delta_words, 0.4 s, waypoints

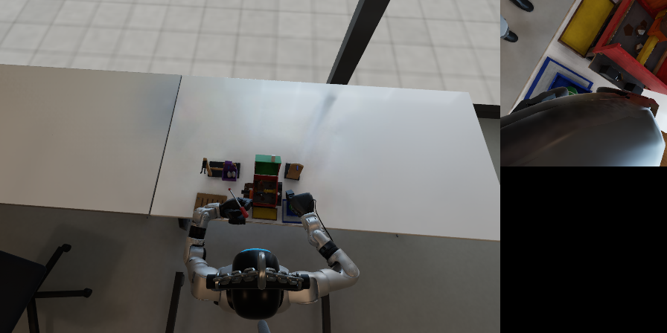R 176 1028 277, -34 93 16, -44 -31 84, 33, tips -30 60 135, -29 97 126, -56 38 53. L -20 880 210, 36 -88 -30, 84 17 52, 16, tips 28 71 127, 28 94 123, 58 42 50. Camera 1137, 0 92 40, 100 0 0

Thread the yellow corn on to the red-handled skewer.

R right 63 down 48 away 7 tipnear 12 cw 20 tipright 26 open 6t500500500i500499500m500500500 L up 1 away 1 tipaway 0 close 16i500500500
